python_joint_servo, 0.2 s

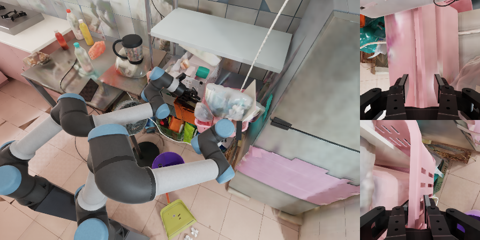R joints -221 -61 91 -145 -70 37, 701 -567 938, 53 -1 -85, -81 -29 -51, 9. L joints -219 -27 34 -144 -114 -58, 803 -347 984, 26 -74 -63, 3 -64 77, 34. Camera 113 -573 1789, 52 25 -81, 43 -90 0
right.servo_j([-3.857, -1.064, 1.583, -2.539, -1.219, 0.646])
right.gripper.move(0.009)
left.servo_j([-3.816, -0.466, 0.597, -2.510, -1.998, -1.005])
left.gripper.move(0.034)

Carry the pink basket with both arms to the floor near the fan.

right.gripper.move(0.000)
left.servo_j([-3.823, -0.436, 0.552, -2.495, -1.988, -1.011])
